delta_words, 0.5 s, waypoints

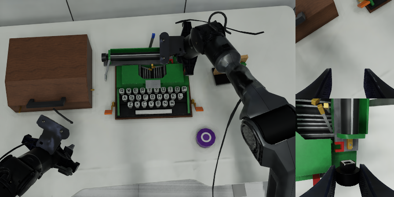R 93 824 466, -19 93 32, -4 -33 94, 26. L -215 806 192, 16 86 47, 88 9 -47, 36. Camera 946, 0 93 37, 100 0 0

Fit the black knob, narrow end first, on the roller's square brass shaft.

R right 3 down 33 away 18 tipaway 3 cw 1 close 11 L right 0 tipaway 0 open 1
